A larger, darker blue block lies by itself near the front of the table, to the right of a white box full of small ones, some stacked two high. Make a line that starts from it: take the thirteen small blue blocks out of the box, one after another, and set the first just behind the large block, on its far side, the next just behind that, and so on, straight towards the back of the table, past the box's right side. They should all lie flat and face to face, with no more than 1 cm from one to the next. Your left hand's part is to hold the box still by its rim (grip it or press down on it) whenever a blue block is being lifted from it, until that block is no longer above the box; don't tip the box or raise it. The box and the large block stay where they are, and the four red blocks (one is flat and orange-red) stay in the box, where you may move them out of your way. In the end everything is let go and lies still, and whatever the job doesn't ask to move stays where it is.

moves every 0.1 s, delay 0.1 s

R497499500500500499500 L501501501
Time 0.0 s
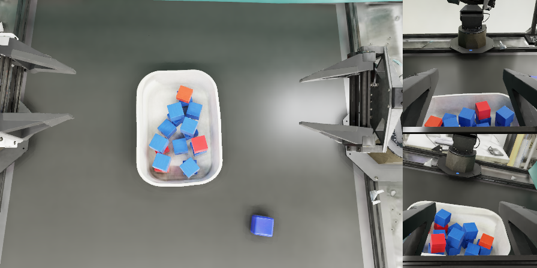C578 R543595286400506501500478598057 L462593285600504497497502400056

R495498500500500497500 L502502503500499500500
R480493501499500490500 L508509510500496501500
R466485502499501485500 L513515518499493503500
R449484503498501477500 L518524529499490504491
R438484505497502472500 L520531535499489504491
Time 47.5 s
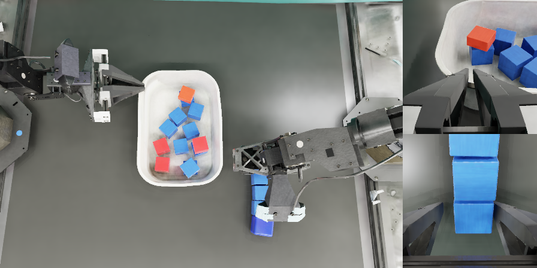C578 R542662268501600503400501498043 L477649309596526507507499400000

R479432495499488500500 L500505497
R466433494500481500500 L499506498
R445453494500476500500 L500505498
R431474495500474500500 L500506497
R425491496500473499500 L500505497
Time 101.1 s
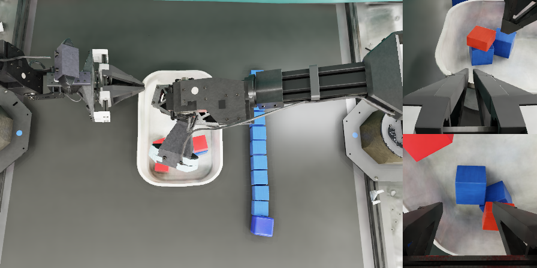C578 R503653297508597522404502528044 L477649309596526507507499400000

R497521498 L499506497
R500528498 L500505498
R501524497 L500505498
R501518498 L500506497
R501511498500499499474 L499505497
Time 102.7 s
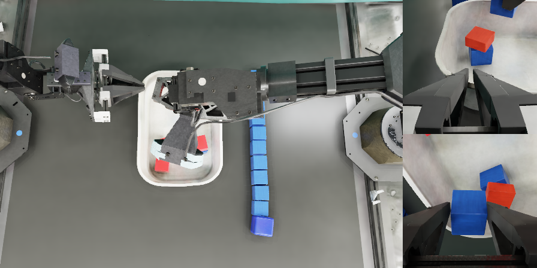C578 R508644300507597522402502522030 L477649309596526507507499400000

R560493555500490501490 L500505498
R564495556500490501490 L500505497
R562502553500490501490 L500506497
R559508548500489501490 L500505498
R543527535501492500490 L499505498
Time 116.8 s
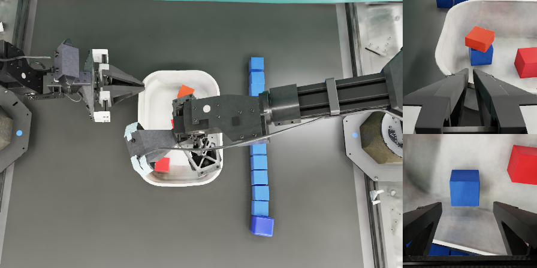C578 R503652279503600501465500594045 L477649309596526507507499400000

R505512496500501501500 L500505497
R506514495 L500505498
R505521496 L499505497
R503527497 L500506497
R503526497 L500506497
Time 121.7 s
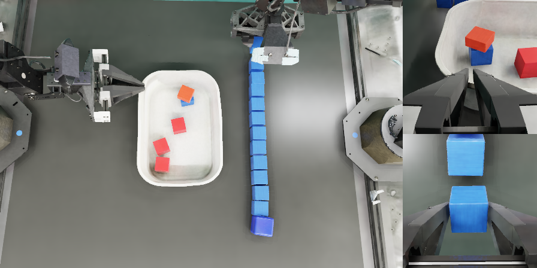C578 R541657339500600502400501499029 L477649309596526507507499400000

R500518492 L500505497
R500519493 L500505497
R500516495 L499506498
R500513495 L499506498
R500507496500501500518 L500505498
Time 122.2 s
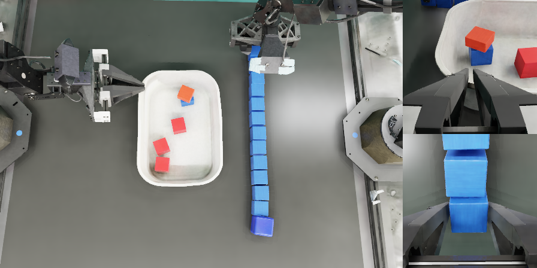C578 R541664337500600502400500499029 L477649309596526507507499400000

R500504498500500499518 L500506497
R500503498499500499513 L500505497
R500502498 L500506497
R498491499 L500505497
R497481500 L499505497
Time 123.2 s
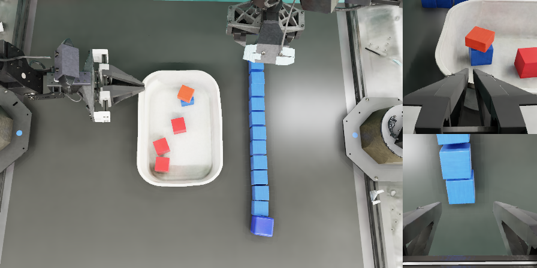C578 R533645332502600501400502510046 L477649309596526507507499400000

R429487451501513501500 L500505498
R426495450500514501500 L500505498
R427495451500514501500 L500505498
R441499461500512501500 L499505497
R454501470501511502500 L500505497
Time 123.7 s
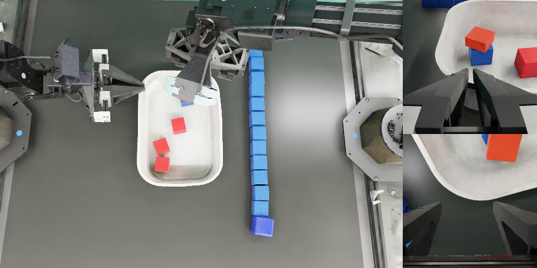C578 R504643311503600501405503531046 L477649309596526507507499400000

R473507484500507502500 L500506497
R486512494500503502500 L500505498
R492506499 L499506497
R495500500 L500505498
R497497500 L499506498
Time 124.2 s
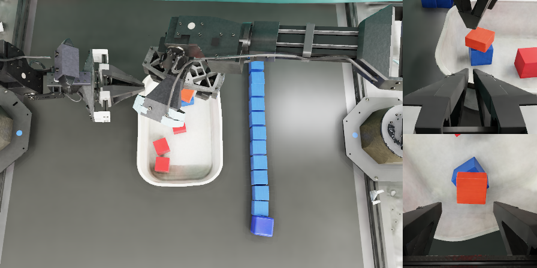C578 R498648307503600502407502536046 L477649309596526507507499400000

R497496500 L500505498
R498496500 L500505498
R498495500 L500506497
R498495500 L500505497
R498495500 L500505498
R498495500 L500505497
R498495500 L499506497
R498495500 L499505497
R498496500 L500505498
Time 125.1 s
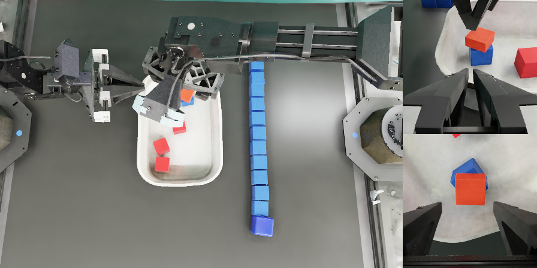C578 R497648307503600501407502536046 L477649309596526507507499400000

R499496500 L499505497
R498504500501501502500 L500505498
R498513500501502502500 L500506497
R499518499 L499505497
R501520499 L500506497
R502520499 L499506498
R502517498 L499505497
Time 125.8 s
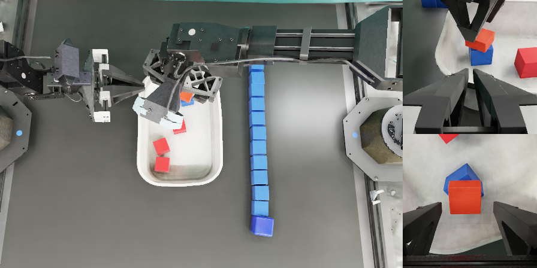C578 R496653308500600502408499538046 L477649309596526507507499400000

R502511499 L500505497
R502507498 L500506497
R502505499 L499506498
R502505498 L500505497
R503505498 L499506498
R502504499 L500506497
R502505498 L500505498
R502505499 L500505497
R502505499 L499505497
R502505499 L500506497
R502505499 L499506498
R502505499 L499506497
R502504499 L499505498
R502505499 L500505497
R502504499 L500506497
R502505498 L499506497
R503507498 L499506498
R503508498500499499472 L500505498
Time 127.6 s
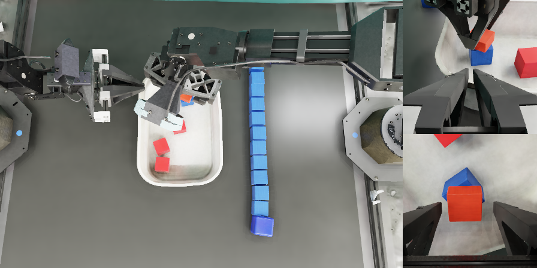C578 R496655308500600502408499538046 L477649309596526507507499400000

R502506498500499499472 L499506497
R502506499500500499483 L499505497
R502505498500499499489 L500505498
R501496498500500499489 L500505498
R501487498500500498489 L500505498
R504482491500515499490 L499506497
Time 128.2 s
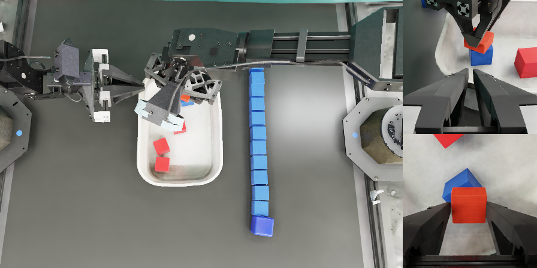C578 R497655307501600502408500539029 L477649309596526507507499400000

R506480484500530500490 L500506497
R512484470500543501490 L500506497
R519490459500549500490 L500505497
R518502462500545500490 L499505497
R514509471500538500490 L500506497
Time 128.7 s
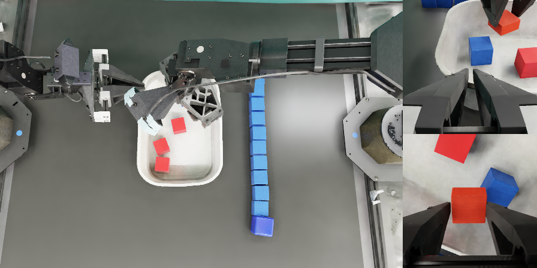C578 R502652297503600501452501588029 L477649309596526507507499400000

R508516486500522501490 L499505497
R503517495500508501490 L500505498
R501511498 L499506498
R501506498 L499505497
R501504498 L499506497
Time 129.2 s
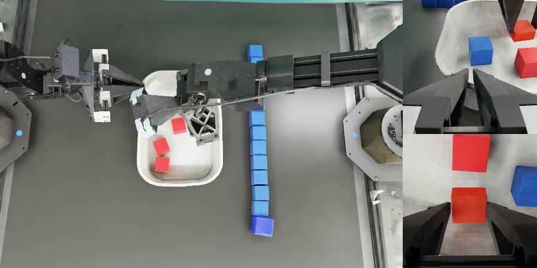C578 R503656295501600500470500595029 L477649309596526507507499400000

R502504498 L499506497
R503505498 L500505498
R502504498 L499505497
R502504498 L499505497
R502504499 L500505498
R502504498 L500506497
R501503498 L499505497
R501503498 L499505497
R502504498 L500506497
R502504498 L500505497
R501503498 L499505497
R501503498 L499506498
R502503498 L500506497
R501503498 L500506497
R502504498 L500505498
R502504498 L499506497
R502509497 L499505497
R503515495 L500505498
R502519496 L500506497
R501520498 L500506497
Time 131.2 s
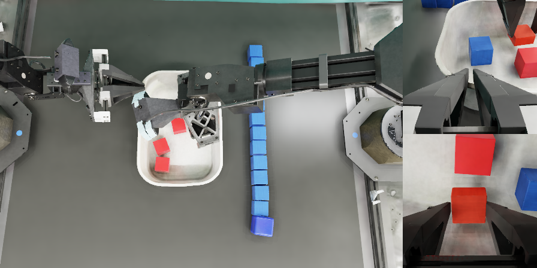C578 R504660294502600500469500595029 L477649309596526507507499400000

R501516499 L499505497
R501512500 L500505497
R501507500500499500518 L500506497
R501505500500499499518 L500505498
R501504500500499499513 L499505498
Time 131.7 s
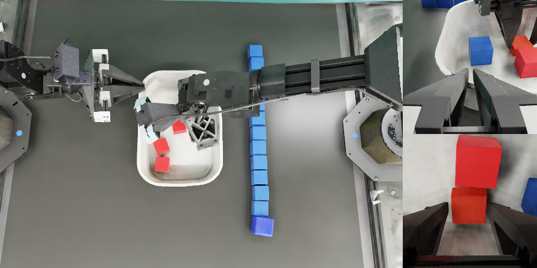C578 R504664293502600500469500595044 L477649309596526507507499400000

R501504500 L500505498
R500495500 L499506497
R499486500 L500505498
R497463502501492501500 L500505498
R493441503501484502500 L499506496
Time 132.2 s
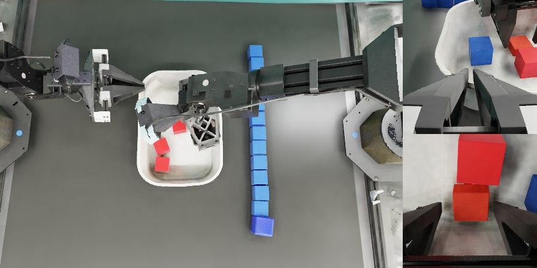C578 R505662293505600500467502594046 L477649309596526507507499400000

R491442509500469503500 L500505497
R490456514500457503500 L500505497
R488475522500451502500 L499505497
R487485529500450502500 L500506497
R486491532500450502500 L500506497
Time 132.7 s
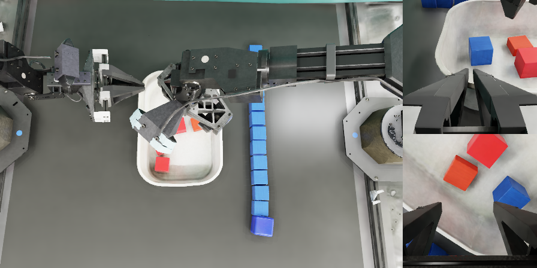C578 R501646297502600501415501552046 L477649309596526507507499400000

R487497531500449501500 L499505498
R490502526500453501500 L500506497
R492506521500456500500 L499506498
R494512513500471500500 L500505498
R496516509500484500500 L500506497
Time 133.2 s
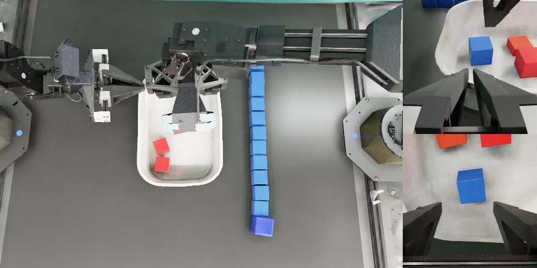C578 R499648305501600502401502483046 L477649309596526507507499400000

R497511506500494501500 L500506497
R500505505 L500506497
R502503504 L500505498
R502502504 L499505497
R502502504 L499505497
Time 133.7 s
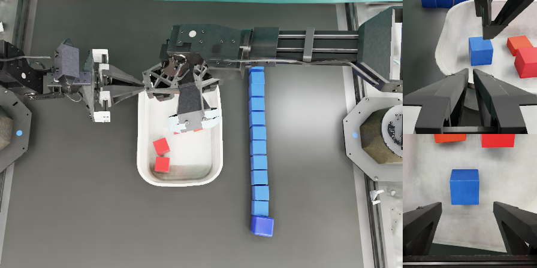C578 R498651305500600502402500478046 L477649309596526507507499400000

R502502504 L499505497
R503503504 L500506497
R503502504 L500505498
R503502504 L500505497
R502501504 L499506498
R502501504 L500505498
R502501502 L499505498
R501501502 L499506497
R501501502 L500505497
R502501502 L500506497
R501501502 L500505497
R501501502 L500505498
R501501502 L499506498
R502501502 L499506498
R502501502 L500506497
R502502502 L499505497
R501501502 L500505497
R501502502 L500506497
R501501502 L499505497
R501501502 L500505498
R503512502 L500505497
R504523504 L499505497
R504531503 L500505498
R502533503 L499506498
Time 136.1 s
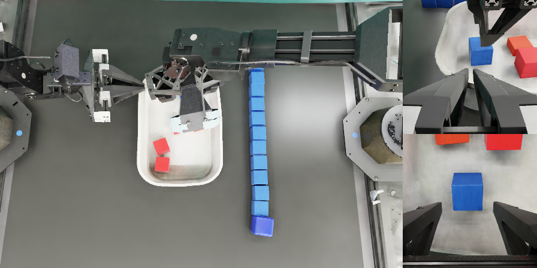C578 R499657306500600502402500478046 L477649309596526507507499400000

R502528502 L500506497
R502521502 L500505497
R502512502500500499472 L500505497
R502507502500500499472 L499506497
R502503502500500499483 L499506498
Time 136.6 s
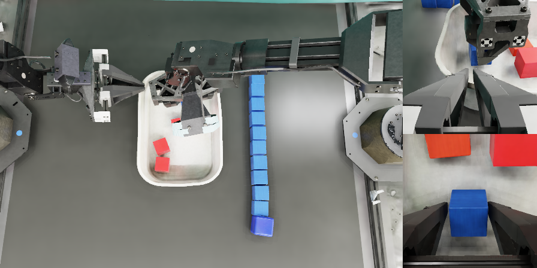C578 R499664306500600502402500478029 L477649309596526507507499400000

R502504502500500499489 L499505498
R500496503500500499489 L500505498
R500488503500500499489 L500505497
R503462506 L500505498
R504437510500501501490 L500506497
R518432525501504502490 L500506497
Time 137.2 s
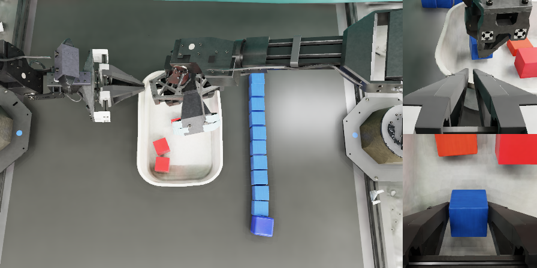C578 R501656306503600501403504478029 L477649309596526507507499400000

R531441537501506503490 L499506497
R547465551501507502490 L499506497
R557483558501508501490 L499506498
R562493561500509501490 L500505497
R562495560500509501490 L499506497
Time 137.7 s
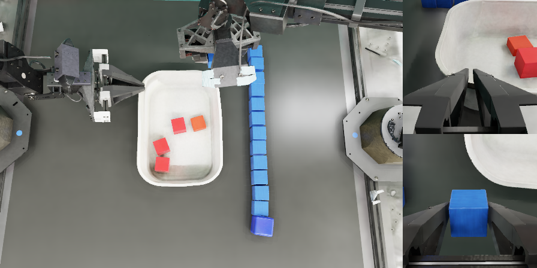C578 R519642327501600501401502488029 L477649309596526507507499400000

R558501555500508501490 L500505497
R555507551501508500490 L499505497
R540526535501506500490 L499505497
R526541522500504500490 L500506497
R512538508 L500505497
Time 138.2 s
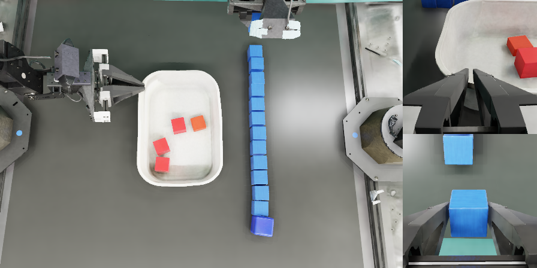C578 R540649347500600502400500499029 L477649309596526507507499400000

R506531500 L499505497
R503517498 L500505498
R502508499 L499506498
R502505499 L499506497
R503505499 L500505498
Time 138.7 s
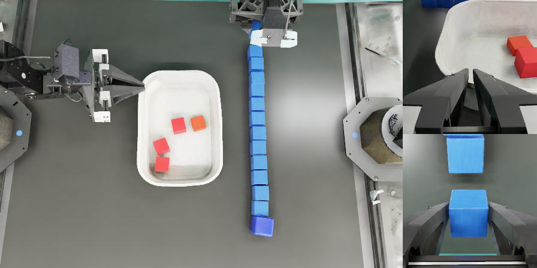C578 R541656347500600502400500499029 L477649309596526507507499400000

R502504499 L500505498
R502504499 L500505498
R502504499 L499506497
R502504499 L499505497
R502504499 L500505497
R502504499 L499506497
R502503499 L500505497
R502502500 L500506497
R501502500 L499506497
R502503500 L499505497
R502503500 L500506497
R502503500 L499505497
R502503500 L500505498
R502503500 L500506497
R501502499 L500505497
L499506497
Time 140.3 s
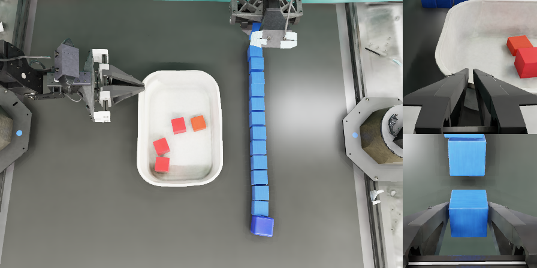C578 R541657347501600501400501498029 L477649309596526507507499400000

L499506497
L500505498
R500506497 L499506498
R501512493500502500490 L499506497
R499518493 L499506497
R498520493 L499505497
R498518493 L500505497
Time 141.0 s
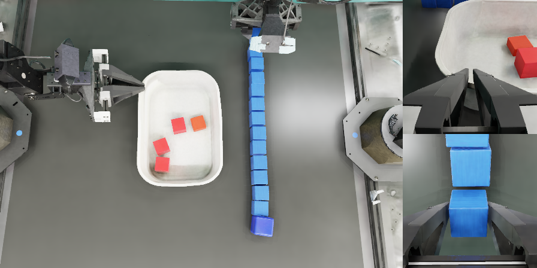C578 R542662346501600501400501500029 L477649309596526507507499400000

R497513493 L500505497
R497507495500499500516 L500505498
R498503496500499500516 L500506497
R498502497500499500511 L500505498
R498501497 L500505497
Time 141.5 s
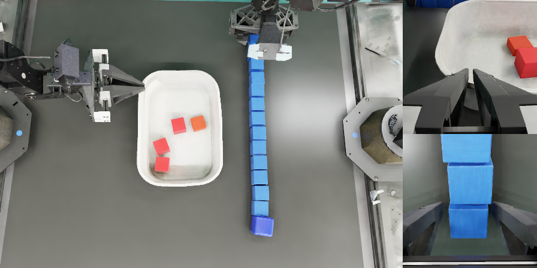C578 R542665345501600501400501500044 L477649309596526507507499400000

R497495498 L500499498
R496489498 L499494497
R496476499 L499482497500500501514
R494464500 L498472497500500500512
R495453496502500502500 L493465496500501500522
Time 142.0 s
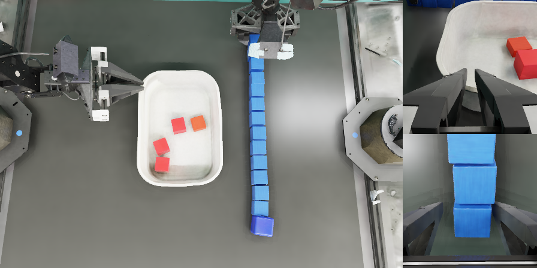C578 R543661345503600500400503500044 L477644309596528507508499400012

R496448491502500503500 L489463494500501500514
R499449481502499503500 L484465495501501500523
R501452474502499502500 L482468496501500500516
R504463470 L483474497501500501518
R506473469 L485479497501500501511
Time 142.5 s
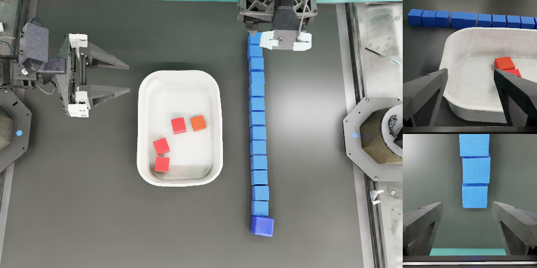C578 R544643337501600501400501500044 L471629306596527505506498400044

R506483475 L488487498501500501511
R505489482 L492493499501500500506
R502493490 L496498500
R500496495
R499497497
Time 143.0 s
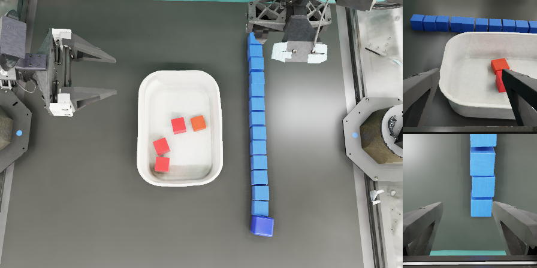C578 R546639331501600501400501500044 L467625305596527505505499400054

R499497497
R498497497
R498497497
R499497497
R498497497
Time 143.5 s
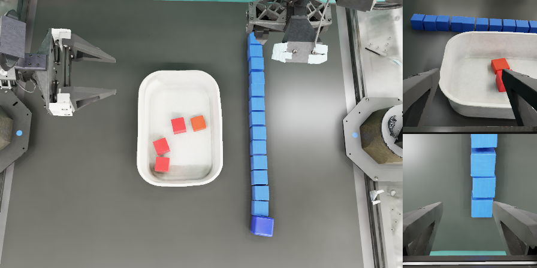C578 R546639330501600501400501500044 L467625305596527505506499400054

R498498498
R498498498
R498498498
R498498498
R498498498
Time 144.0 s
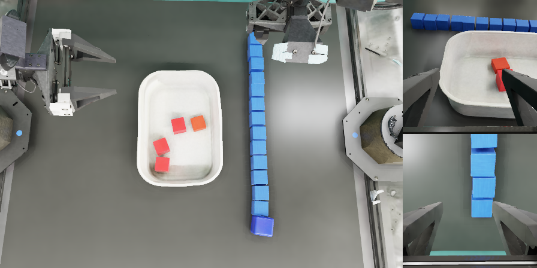C578 R546639330501600501400501500044 L467626305596527505506498400054

R498498498
R498497498
R498498498
R499498498
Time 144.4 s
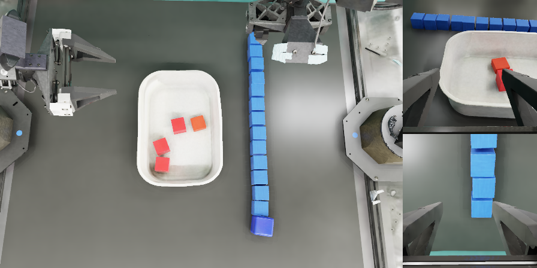C578 R546639330501600501400501500044 L467626305596528505506498400054

R499498499
R499498499
R498498499
R499498498
R499498498
R499498499
R499498499
done
